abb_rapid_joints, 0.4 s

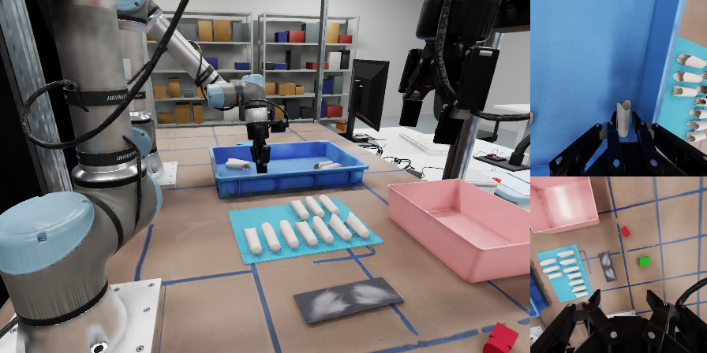R joints 65 -89 86 -83 -91 -13, 496 -461 350, -7 1 -100, -21 -98 0, 87. L joints -87 -95 -132 -41 75 -8, 423 187 62, 5 -27 -96, 17 -95 27, 32. Camera 213 -791 448, 20 90 -37, 98 -22 1
T_ROB_R: MoveAbsJ [65.1,-89.0,85.7,-83.4,-90.7,-13.0], vmax, fine, tool0;
T_ROB_R: g_MoveTo 87.2;
T_ROB_L: MoveAbsJ [-87.5,-94.7,-131.9,-40.7,74.6,-8.1], vmax, fine, tool0;
T_ROB_L: g_MoveTo 31.8;

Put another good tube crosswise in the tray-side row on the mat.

T_ROB_L: MoveAbsJ [-88.8,-99.9,-133.1,-34.0,74.6,-9.4], vmax, fine, tool0;
T_ROB_L: g_MoveTo 28.3;
